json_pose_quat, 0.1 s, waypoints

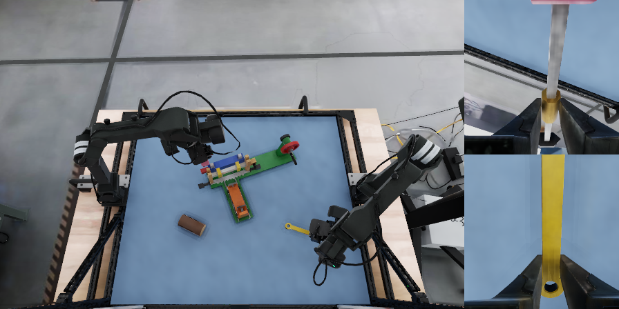R -167 -304 58, 1 0 -100, 94 -33 1, 13. L 137 135 241, 50 -4 -87, -30 93 -21, 13. Camera -301 10 1031, 42 1 -91, 0 -100 -1
{"right": {"position": [-0.167, -0.304, 0.058], "rotation": [0.001, 0.815, 0.579, 0.004], "gripper": 0.013}, "left": {"position": [0.137, 0.135, 0.241], "rotation": [0.250, -0.172, 0.950, -0.064], "gripper": 0.013}}

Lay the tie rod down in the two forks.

{"right": {"position": [-0.167, -0.304, 0.057], "rotation": [0.001, 0.817, 0.577, 0.008], "gripper": 0.000}, "left": {"position": [0.120, 0.128, 0.274], "rotation": [0.271, -0.086, 0.954, -0.099], "gripper": 0.000}}
